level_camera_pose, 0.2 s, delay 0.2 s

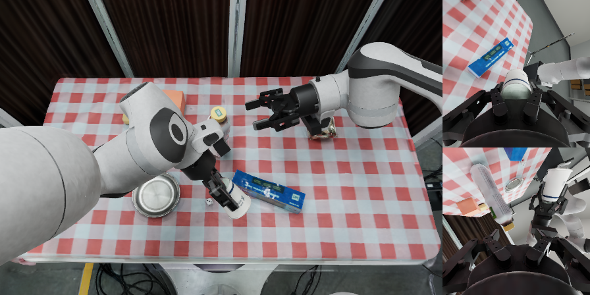R 75 632 376, -96 15 -23, 14 -45 -88, 85. L 18 698 190, 54 74 -40, 24 -59 -77, 59. Camera 858, 0 91 42, 100 0 0
R519658344404515477514455412085 L504674298554574460524441423059

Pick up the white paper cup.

R515653332400503502497430429085 L494661315583535457506417445059
